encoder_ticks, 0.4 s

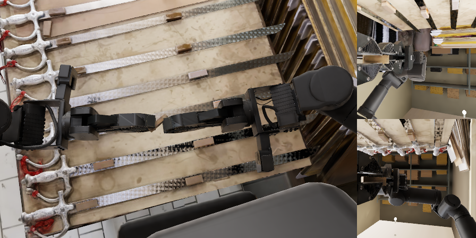R joints -16 -45 41 -95 66 -50 -23, 305 20 151, 5 100 0, 0 0 100, 15. L joints -28 39 -32 -80 88 83 -47, 318 56 151, -18 -98 0, 1 0 100, 16. Camera 151 32 802, 24 -5 -97, -21 -98 0
1866,1535,2518,966,2795,1474,1785,15,1731,2494,1684,1134,3044,2992,1512,16

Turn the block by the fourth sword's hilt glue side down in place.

1866,1533,2518,964,2792,1473,1788,6,1725,2493,1679,1137,3033,2994,1500,40
